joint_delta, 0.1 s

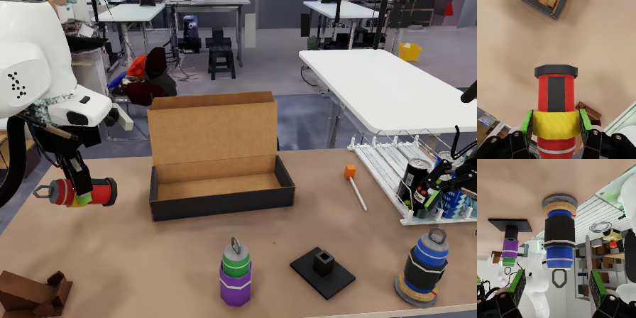R joints -22 -13 2 -140 29 82 28, 288 -374 147, -43 66 -62, -84 -54 1, 84. L joints -23 -30 7 -146 10 122 35, 402 318 176, 13 5 -99, -82 -56 -14, 58. Camera -149 53 564, 85 -7 -52, -8 -100 0

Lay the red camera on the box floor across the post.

R500500500500500500500499 L506525486512488543422499
